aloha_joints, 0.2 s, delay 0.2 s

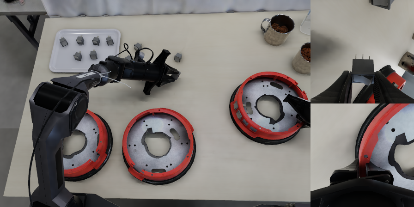R joints -16 103 -53 0 45 23, 282 -377 56, -3 -1 -100, 62 78 -3, 9. L joints -17 129 -76 -84 41 12, 435 21 60, 25 -75 -61, 53 -42 74, 26. Camera 0 1 853, 38 8 -92, 6 -100 -7
[-0.292, 2.247, -1.331, -1.467, 0.715, 0.203, 0.26, -0.276, 1.802, -0.923, 0.001, 0.789, 0.406, 0.09]

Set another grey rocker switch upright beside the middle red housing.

[-0.313, 2.290, -1.312, -1.522, 0.779, 0.226, 0.19, -0.273, 1.817, -0.920, 0.011, 0.775, 0.421, 0.00]
